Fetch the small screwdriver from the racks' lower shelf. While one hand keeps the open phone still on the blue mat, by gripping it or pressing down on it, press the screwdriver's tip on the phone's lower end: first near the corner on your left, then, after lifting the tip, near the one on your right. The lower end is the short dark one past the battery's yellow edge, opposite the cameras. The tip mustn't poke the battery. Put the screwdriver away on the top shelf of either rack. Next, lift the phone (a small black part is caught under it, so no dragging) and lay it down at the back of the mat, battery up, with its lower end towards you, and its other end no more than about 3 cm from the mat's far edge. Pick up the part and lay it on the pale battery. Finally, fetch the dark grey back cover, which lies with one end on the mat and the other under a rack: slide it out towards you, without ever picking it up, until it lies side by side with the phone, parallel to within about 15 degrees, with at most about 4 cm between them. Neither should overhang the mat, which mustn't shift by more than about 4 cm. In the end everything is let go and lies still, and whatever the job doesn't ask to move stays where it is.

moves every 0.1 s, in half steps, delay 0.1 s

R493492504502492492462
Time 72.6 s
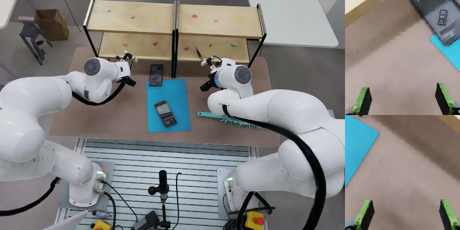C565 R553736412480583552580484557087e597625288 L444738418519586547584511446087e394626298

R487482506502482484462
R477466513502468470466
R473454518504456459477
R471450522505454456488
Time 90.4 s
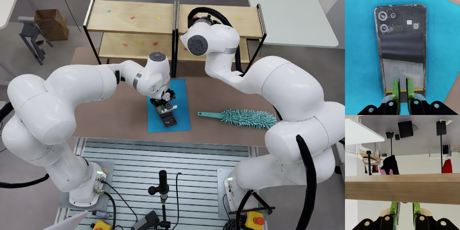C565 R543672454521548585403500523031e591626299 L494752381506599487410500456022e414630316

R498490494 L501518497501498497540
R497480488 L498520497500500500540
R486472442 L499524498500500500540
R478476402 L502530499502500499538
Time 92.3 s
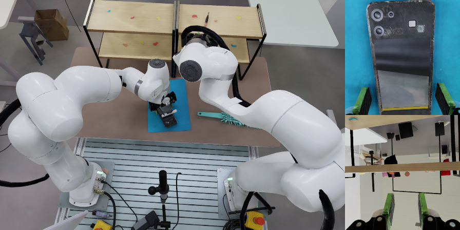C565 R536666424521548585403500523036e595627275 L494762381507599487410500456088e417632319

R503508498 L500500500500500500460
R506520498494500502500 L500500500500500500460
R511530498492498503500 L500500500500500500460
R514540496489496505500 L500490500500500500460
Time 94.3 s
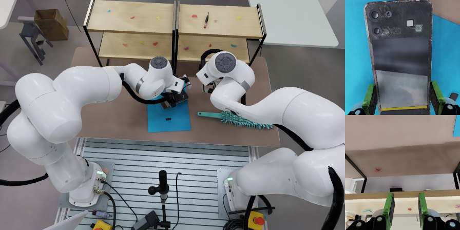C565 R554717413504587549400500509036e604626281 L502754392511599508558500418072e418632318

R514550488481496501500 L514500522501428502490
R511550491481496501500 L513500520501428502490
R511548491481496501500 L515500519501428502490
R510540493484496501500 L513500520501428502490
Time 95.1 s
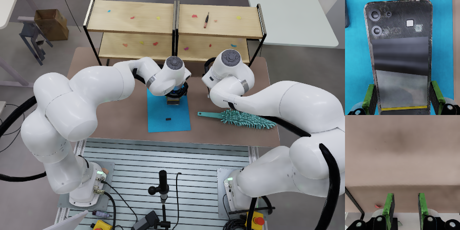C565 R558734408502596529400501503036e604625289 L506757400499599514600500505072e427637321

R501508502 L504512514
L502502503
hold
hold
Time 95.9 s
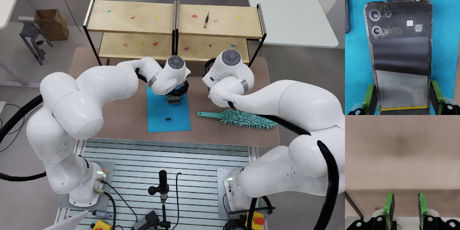C565 R559735408501596528400500503036e604625290 L507758402499599514600500507072e429638323

hold
L502502499
L502506499
L502512499
L503516501
L502514499
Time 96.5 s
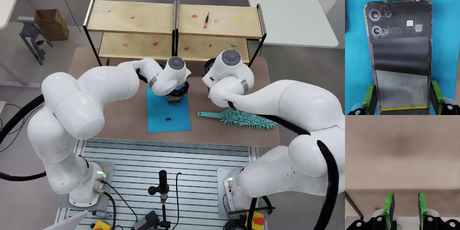C565 R559735408501596528400500503036e604625290 L507760402499599514600500507072e430639323

L502512499
L500504500
hold
hold
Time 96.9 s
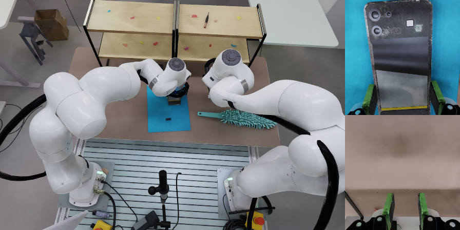C565 R559735408501596528400500503036e604625290 L507762402499599514600500507072e431639323

hold
L500502500500502500515
L500502500500502500515
L500502500500500500515
L499502498500500500509
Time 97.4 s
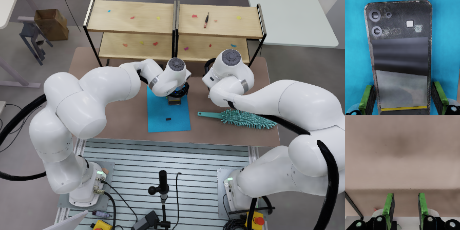C565 R559735408501596528400500503036e604625290 L507762402499599514600500507087e431639323

hold
hold
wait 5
L499490498
L499482496
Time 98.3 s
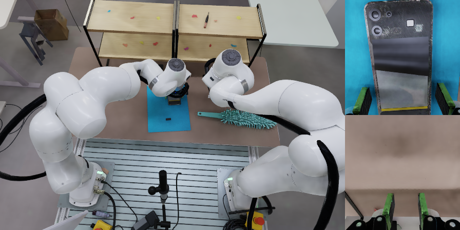C565 R559735408501596528400500503036e604625290 L507762402499599514600500507087e430639323

L498462487500504500500
L498450479500510500500
L494462466498536501500
L490484456499560503500
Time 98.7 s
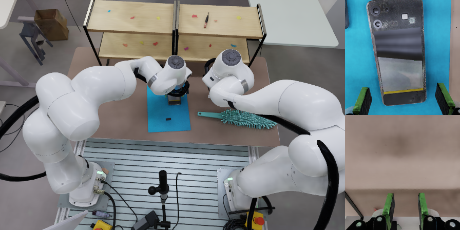C565 R559735408501596528400500503036e604625290 L507752398501599514600500492087e426636320

L490502452498564501500
L491498453499564498500
L489494454497564499500
L489496454497564499500
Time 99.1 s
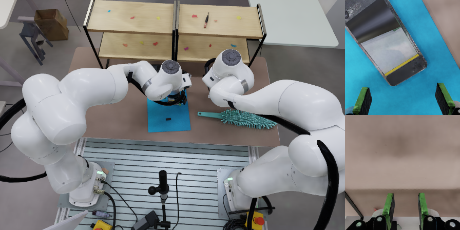C565 R559735408501596528400500503036e604625290 L505752388506599512584501445087e419632316

L492498455497566499500
L493496454499566498500
L491496453497564499500
L490496452497564499500
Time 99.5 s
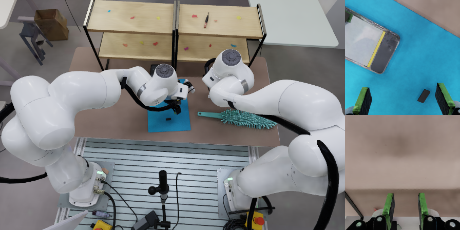C565 R559735408501596528400500503036e604625290 L503751378510599507546502411087e414630312

L490502449497556499500
L490506445497548499500
L491508458499526498500
L498506475499506498500
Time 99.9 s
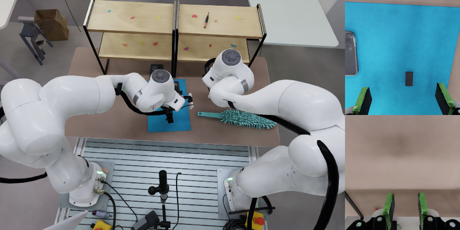C565 R559735408501596528400500503036e604625290 L502752368512599502514500401087e410628309

L499504491
L501502494
hold
hold
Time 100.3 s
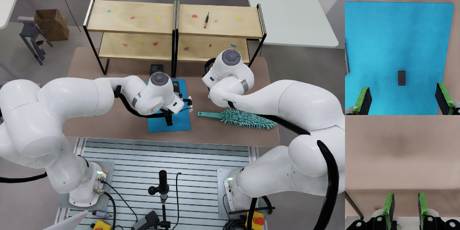C565 R559735408501596528400500503036e604625290 L501752367512599502513500401087e409628308

hold
L500506500500500500460
L500510500500500500460
L499522503500502500460
L499530503500504500460
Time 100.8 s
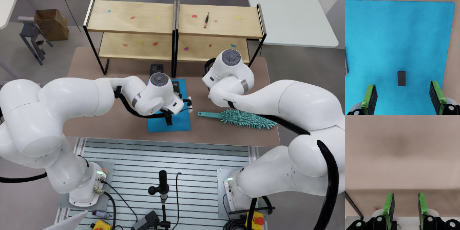C565 R559735408501596528400500503036e604625290 L501754367511599502513500401064e410628309

L499530503500502500470
L501524502499502498479
L503514501499502498489
L503512501
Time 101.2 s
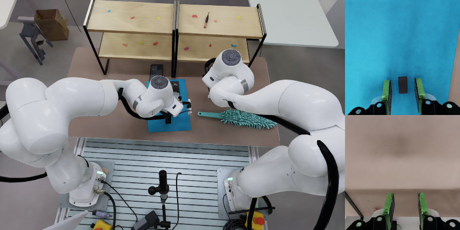C565 R559735408501596528400500503036e604625290 L501759367512599501511500401033e413629310

L503508501
L502504499
hold
hold
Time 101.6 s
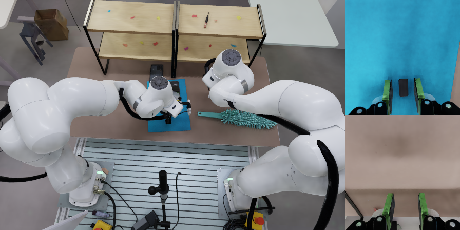C565 R559735408501596528400500503036e604625290 L501760367512599502511500401033e413629311

L502502499500500500466
L502502499500500500466
L501502497500500500469
L501504497498500501480
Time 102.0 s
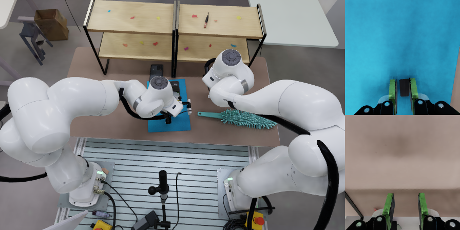C565 R559735408501596528400500503036e604625290 L501760368512599502511501401012e413629311

L501496497498500501488
L501488497498500501488
L501466509500500500488
L503446522
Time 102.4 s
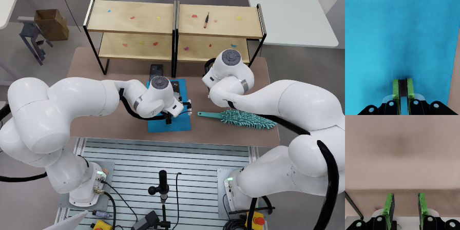C565 R559735408501596528400500503036e604625290 L501758367512599501511500401012e413629311

L509458561
L517486594
L524506616
L528502607
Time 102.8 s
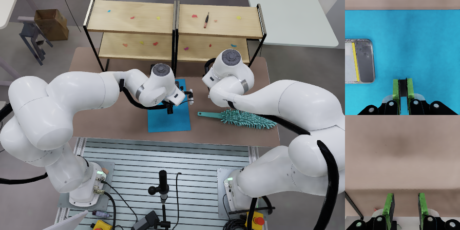C565 R559735408501596528400500503036e604625290 L504754383512599501512500401012e416631315

L525494592
L517502587
L509516561
L504524538
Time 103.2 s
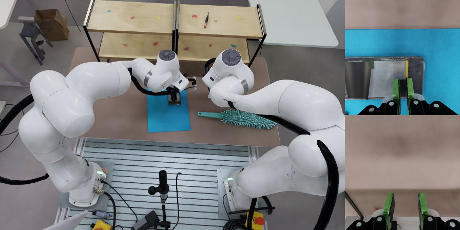C565 R559735408501596528400500503036e604625290 L508756400511599501511500401012e424636324

L498518516
L499512513
L500500500
L500500500500500500490
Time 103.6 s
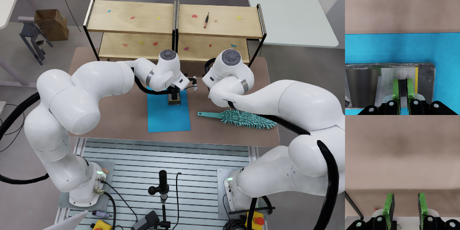C565 R559735408501596528400500503036e604625290 L509758400512599501511499401012e426638326

hold
hold
hold
hold
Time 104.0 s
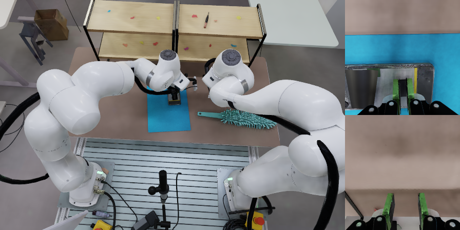C565 R559735408501596528400500503036e604625290 L509758400512599500511499401012e426638326

L497500502500500500514
L497500502500500500514
L497490502500500500514
L499480503500500500506
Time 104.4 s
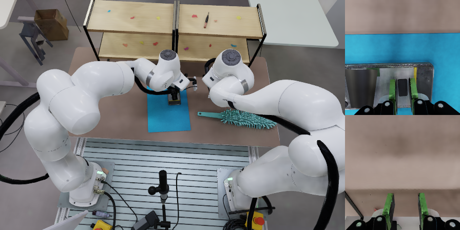C565 R559735408501596528400500503036e604625290 L509758400511599500511499401026e425637325

L479454502502492499500
L460436498502484499500
L408446492504466499500
L376466486505450497500
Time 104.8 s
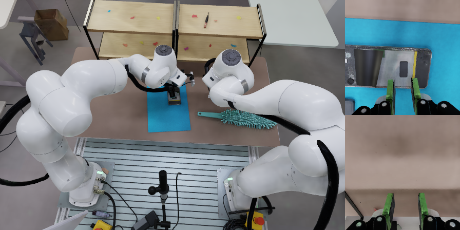C565 R559735408501596528400500503036e604625290 L500748399512599502526499403026e417633320

L360478485507448496500
L366474486507448496500
L371470487506448498500
L369474486506448498500
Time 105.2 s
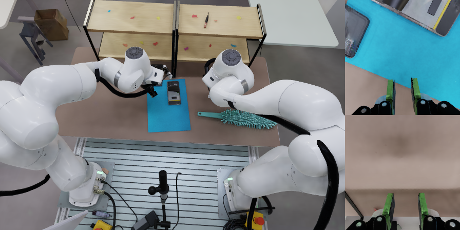C565 R559735408501596528400500503036e604625290 L467743396511599510566501425026e396627304

L366474486505448497500
L366472486508448497500
L376474486506450498500
L383474486504454499500
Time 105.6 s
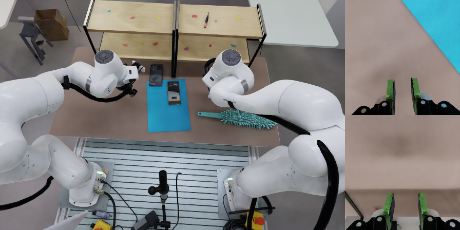C565 R559735408501596528400500503036e604625290 L442739393508598517588501453026e384627290

L418482492503468498500
L447486497504480499500
L484496498503492501500
L495496503
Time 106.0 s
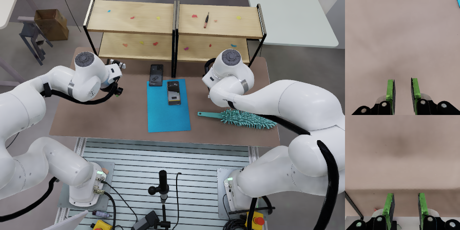C565 R559735408501596528400500503036e604625290 L430737392506598519595501468026e379629280

L501496502
L499496503
R476504504497500499500 L499496503
R454508507 L499496503
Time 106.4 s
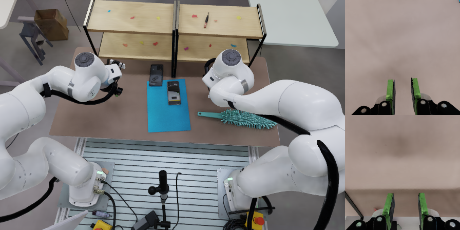C565 R558735408501596528400500503036e602625292 L430737392506598519595501468026e379629279

R406516514 L499496503
R379522520498498501500
R362524524
R369522527497498499500
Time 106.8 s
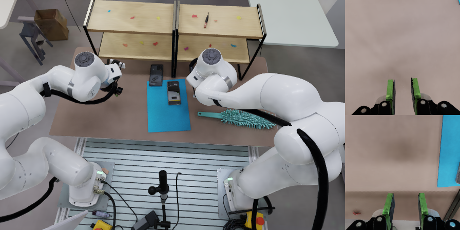C565 R534739411501596526400500502036e592627302 L430736392506598520595501468026e379629279

R372520525
R368520523497498499500
R368522525
R371520526497498499500
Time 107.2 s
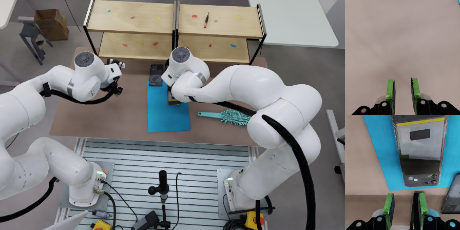C565 R506744416501597525400501500036e577633316 L430736392506598520595501468026e379629279

R383524527
R396530528
R430534532
R451534530498500501500
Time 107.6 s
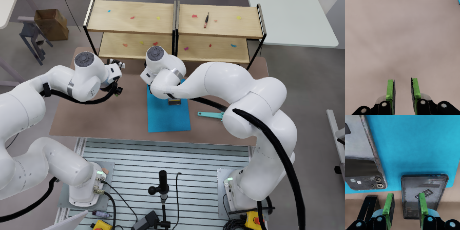C565 R484751421501597524400501499036e564642326 L430736392506598520595501468026e379629279

R476522521
R483512511
R495502503
hold
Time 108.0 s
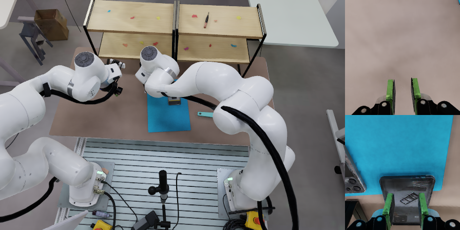C565 R481754425501597524400501499036e560647330 L430736392506598520595501468026e379629279

hold
hold
hold
hold
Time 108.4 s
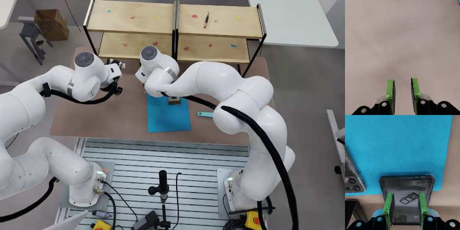C565 R481754425500597524400501499036e560647330 L430736392506598520595501468026e379629279

R498504501
R499508503
R499520506
R499526510
R498522508
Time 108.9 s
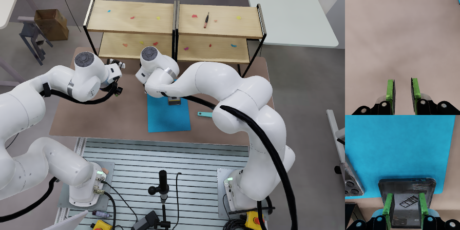C565 R481758425500597523400501499036e559648331 L430736392506598520595501468026e379629279

R499514506
R499508503
R499512503
R499508503
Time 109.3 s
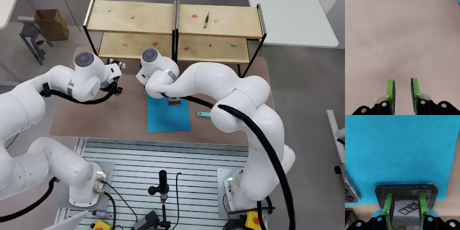C565 R481760426500597523400500499036e559649332 L430736392506598520595501468026e379629279

R501508502
R501508502
R501508502
R501508502
R501508502
R500508500
R500508500
R501508502
R501508502
R500508500
R500508500
R501508502
R502504499
R501498497
R502498489
R503498479500498500500
R505498461
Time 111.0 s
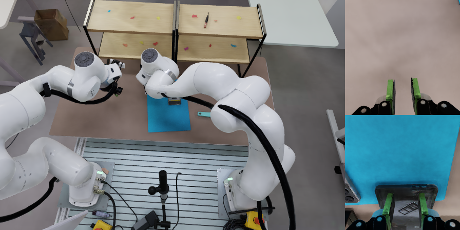C565 R481760424500597524400501498036e559648331 L430736392506598520595501468026e379629279

R507498450502496499500
R508498444
R507498442501496502500
R510498446
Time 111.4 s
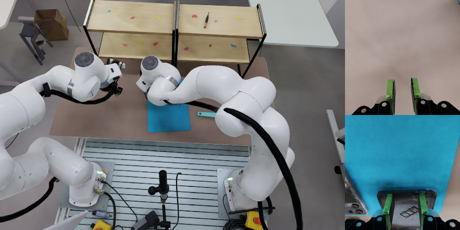C565 R482759413500597524400501495036e562644326 L430736392506598520595501468026e379629279

R510498446500496500500
R508498444
R507500442500498500500
R510498446500496500500
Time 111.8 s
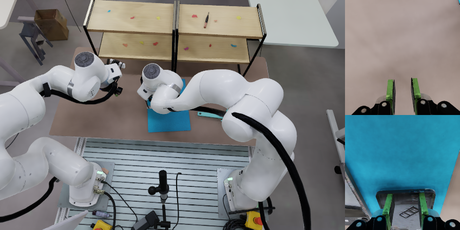C565 R483759402499597524400501493036e565639321 L430736392506598520595501468026e379629279

R510498446
R507498450500498500500
R507498452503496501500
R507498467
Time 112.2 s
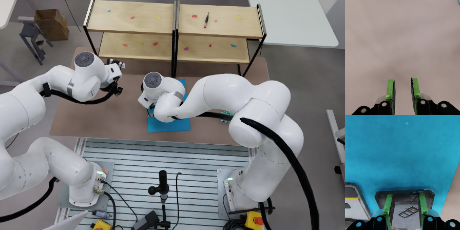C565 R484759391498597524401501490036e568636317 L430736392506598520595501468026e379629279

R506498479
R503498493
hold
hold
